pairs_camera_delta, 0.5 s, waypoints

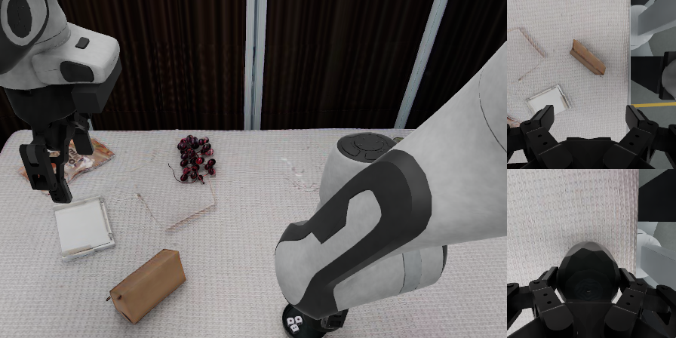R 119 211 719, -3 72 69, -5 69 -72, 69. L -237 5 587, -1 73 68, -3 68 -73, 85. Camera 735, 3 -72 -69

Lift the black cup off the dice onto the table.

R: position x=+63 y=+9 z=+10 rotation rx=+0.2 ry=-0.1 rz=-0.1 grip=-40
